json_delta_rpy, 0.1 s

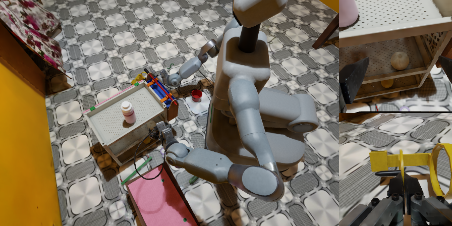R 610 -298 102, 91 -16 -37, -21 -97 -10, 3. L 365 250 398, 50 -67 -56, -80 -60 0, 87. Camera 208 707 1366, 9 -49 -87, -98 -18 0

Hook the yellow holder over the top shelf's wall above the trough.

{"right": {"position": {"x": 4.3, "y": 4.9, "z": 10.2}, "rotation": {"roll": -0.7, "pitch": -1.2, "yaw": 1.4}, "grip": 0.00}, "left": {"grip": 0.87}}
